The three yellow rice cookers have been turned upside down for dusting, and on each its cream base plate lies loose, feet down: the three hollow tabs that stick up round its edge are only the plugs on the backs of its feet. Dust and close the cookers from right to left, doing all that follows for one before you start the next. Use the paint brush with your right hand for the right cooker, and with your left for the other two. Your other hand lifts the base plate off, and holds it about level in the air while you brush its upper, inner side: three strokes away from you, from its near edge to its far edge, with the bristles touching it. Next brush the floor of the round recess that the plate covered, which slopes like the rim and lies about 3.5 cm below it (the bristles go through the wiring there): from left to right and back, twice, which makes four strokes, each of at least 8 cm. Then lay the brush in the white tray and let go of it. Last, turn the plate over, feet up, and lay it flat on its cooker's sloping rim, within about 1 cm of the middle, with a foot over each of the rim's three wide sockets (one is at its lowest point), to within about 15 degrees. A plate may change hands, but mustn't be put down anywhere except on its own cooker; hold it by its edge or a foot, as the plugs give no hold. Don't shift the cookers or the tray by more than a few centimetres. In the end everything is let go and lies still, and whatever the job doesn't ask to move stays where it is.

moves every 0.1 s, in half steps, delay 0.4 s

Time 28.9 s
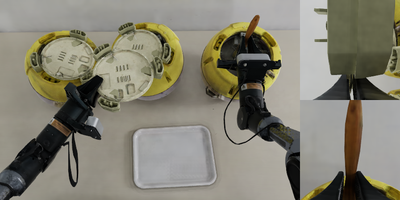C564 R562647371506487599600500494015 L462642337554500584499600501004

R516524502492500500490
R494524503492500500490
R465524504493500501490
R441524505491502503490
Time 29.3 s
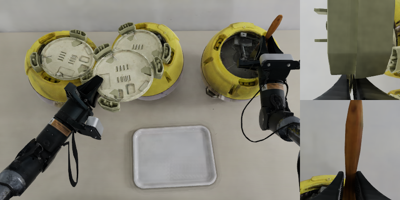C564 R575647371506487599600500494015 L462642337554500584499600501004

R421524505491502503490
R417522503492504500490
R422522506492504500490
R428520509492504500490
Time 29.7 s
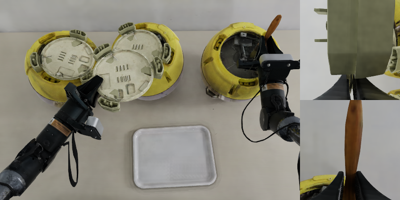C564 R572647371504487599600500496015 L462642337554500584499600501004

R450520509493504501490
R467522509493504501490
R498522510494504500490
R520520509493504498490
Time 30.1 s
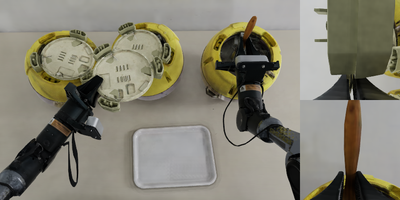C564 R557647371504487599600500496014 L462642337554500584499600501004

R549520508493504498490
R573522507493504498490
R593524504492504500490
R600524503492504500490
